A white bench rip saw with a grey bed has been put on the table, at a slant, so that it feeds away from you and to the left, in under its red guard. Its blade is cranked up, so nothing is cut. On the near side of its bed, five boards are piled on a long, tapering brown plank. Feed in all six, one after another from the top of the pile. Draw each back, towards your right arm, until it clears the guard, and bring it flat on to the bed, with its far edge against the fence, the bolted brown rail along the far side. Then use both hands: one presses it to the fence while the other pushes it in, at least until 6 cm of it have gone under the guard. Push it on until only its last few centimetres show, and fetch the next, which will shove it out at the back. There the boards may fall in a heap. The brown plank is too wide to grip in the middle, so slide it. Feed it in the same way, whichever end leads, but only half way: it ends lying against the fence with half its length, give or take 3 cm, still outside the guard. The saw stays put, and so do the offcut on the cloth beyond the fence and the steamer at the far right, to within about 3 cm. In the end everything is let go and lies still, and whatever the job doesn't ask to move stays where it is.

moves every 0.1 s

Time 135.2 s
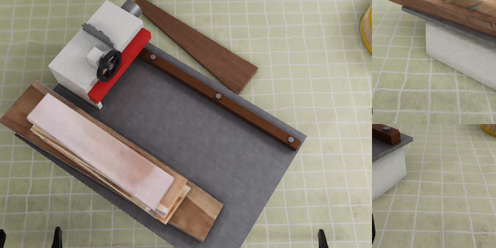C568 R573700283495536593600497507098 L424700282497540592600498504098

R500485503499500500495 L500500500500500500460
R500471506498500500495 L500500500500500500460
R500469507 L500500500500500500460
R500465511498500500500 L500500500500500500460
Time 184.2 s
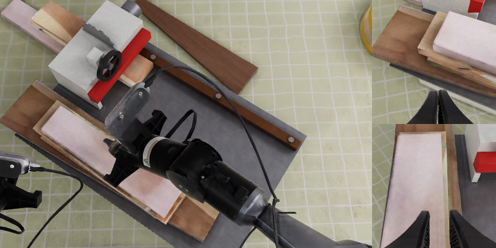C568 R463676320436565541555501584014 L425671306510571570598504483000

R495496489502500501500 L508519480490504496500
R494496490 L509519481490504496500
R495496491 L511519481491504497500
R495496491502500501500 L511519481491504496500
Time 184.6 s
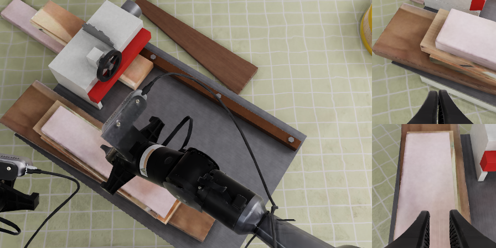C568 R462676317436565541555501584014 L424671305510571570598504483000

R495496491 L510519482491504496500
R496496492 L510518482490504496500
R497496495 L511518483490504496500
R498496498 L512518483490504496500
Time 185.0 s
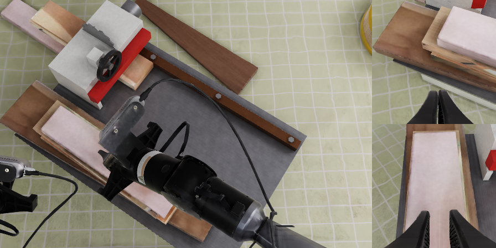C568 R461675314436564541555501584014 L423672305510571570598504483000

R498496499 L512517484491504496500
R498496500 L512517484491504496500
R498496499 L512517484491504496500
R499496500 L511515486492503497500
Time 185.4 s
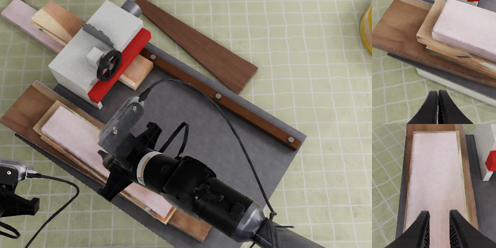C568 R461675314436564542555500584014 L424674303512573567598501481000

R499497500 L508511489494502498500
R499498500 L505507493496501498500
L502504496
L501502499
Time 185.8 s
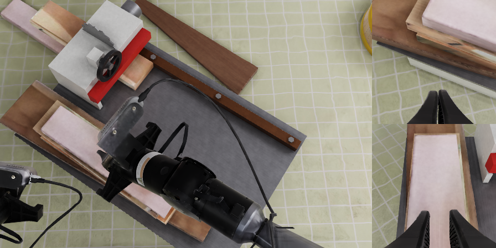C568 R461675314435564542555500584014 L426676301514576564598499480000

hold
hold
hold
R499505501499500498540
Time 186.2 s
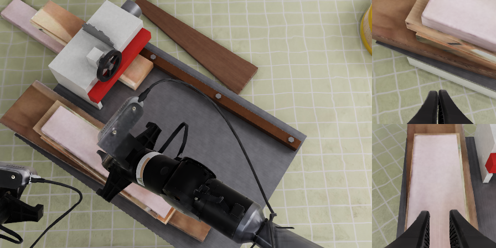C568 R461675314435563542555500584021 L426676301514576564598498480000

R499510501497500496540
R498517501495500493540
R498525501494500490540
R499530501493500490531
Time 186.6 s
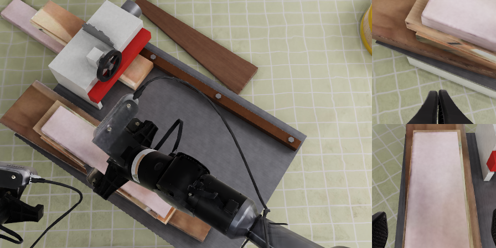C568 R460677315438567540555500584084 L426676301514576563598498480000

R500529500494500491514
R501526500495500492500
R501519500496500494500
R501517500497500495500
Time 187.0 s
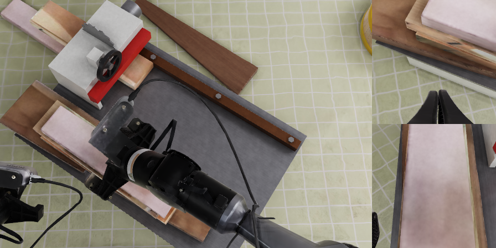C568 R460682315442572538555500584092 L426676301514576563598498480000

R502516500497500496500
R502517499497500496500
R502519499497500495500
R502520499496500495500
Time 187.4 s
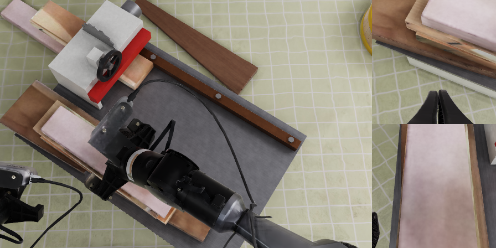C568 R460684315443573537555500584092 L426676301514576563598498480000

R502519499497500495500
R502515499497500496500
R502511499498500497500
R502510499498500497500
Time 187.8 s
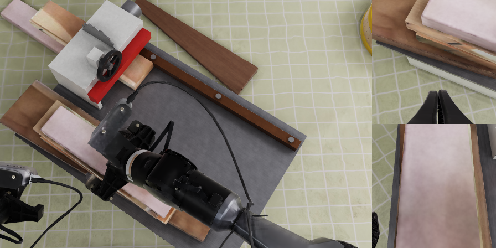C568 R460685315444575536555500584092 L426676301514576564598498480000

R502510499498500497500
R502510499498500497500
R501508499
R501505500
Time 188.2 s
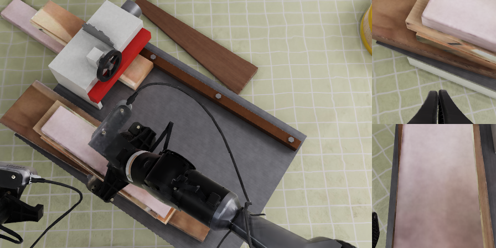C568 R460688315446576535555500584092 L426676301514576564598498480000

R500502500
hold
hold
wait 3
R500501500500500500460
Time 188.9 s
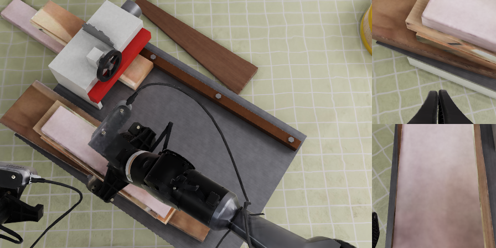C568 R460688315446577535555500584085 L426676301514576564598498480000

R500501500500500500460
R500501500500500500469
R500501500500500500485
R500501500500500500485
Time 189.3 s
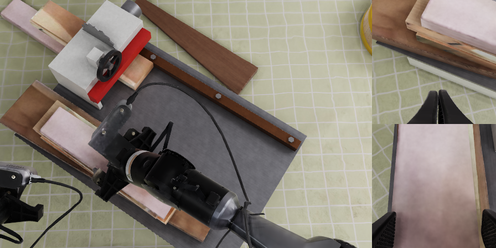C568 R460688315446577535555500584063 L426676301514576564598498480000

R500501500500500500485
R504490498
R508480496
R521482490
R532484484
R537487481
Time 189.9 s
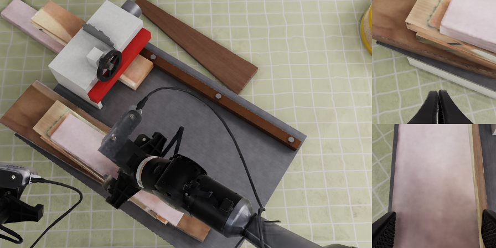C568 R467687310449579534554500584063 L426676301514576564598498480000

R539488491502499503490
R540489501502500504490
R539490507502500504490
R533491518503500504490
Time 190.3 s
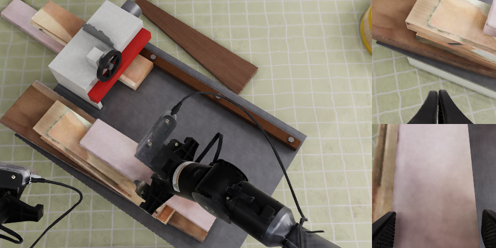C568 R481687309449579533554500584063 L426676301514576564598498480000

R528492527503500504490
R525492534503500504490
R525493537502500504490 L507501507499501501500
R524495538502500503490 L515502514499502501500
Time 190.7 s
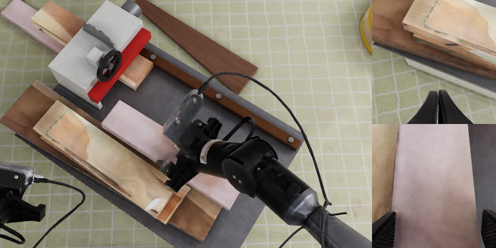C568 R491687320447578534554500584063 L428676301514576563598499479000

R522496537502499503490 L520501519499502501500
R521498536502499503490 L523502524498502501500
R521499536 L527503528497503501500
R520500535 L528503530497503501500
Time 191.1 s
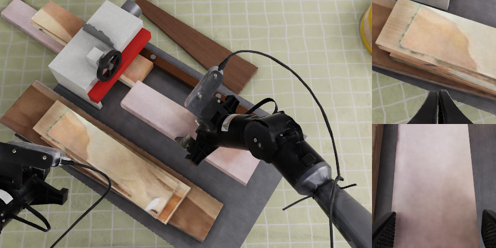C568 R499690332446578533554501584063 L437677309516578560597499475000

R516507528 L529503531498503501500
R512513522 L530503531498503501500
R509516518 L530502530498503501500
R505519515 L530502530497503501500
